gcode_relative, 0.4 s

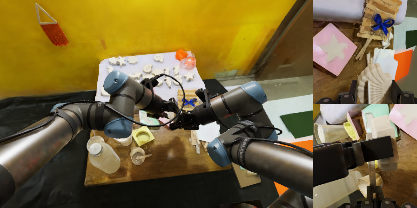R 365 -60 152, 0 77 -64, -21 -63 -75, 8. L 430 -69 134, 0 -64 -77, 0 -77 64, 47. Camera 128 33 732, 52 -6 -85, -11 -99 0

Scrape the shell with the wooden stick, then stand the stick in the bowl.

T1 G91 G1 X-13.7 Y-0.2 Z0.5 A0.0 B0.0 C0.0 S8.0
T2 G91 G1 X0.0 Y0.0 Z0.0 A0.0 B0.0 C0.0 S8.2
